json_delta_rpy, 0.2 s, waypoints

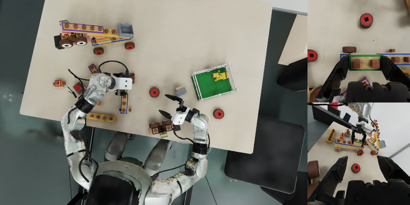R 328 -83 154, 21 96 -20, 88 -10 45, 71. L 368 102 91, 15 -47 -87, -98 -20 -6, 63. Camera 268 -50 935, 7 1 -100, 25 -97 0

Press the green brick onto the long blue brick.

{"right": {"grip": 0.88}, "left": {"position": {"x": -1.4, "y": -1.6, "z": 1.6}, "rotation": {"roll": -0.4, "pitch": -0.5, "yaw": -0.8}, "grip": 0.27}}
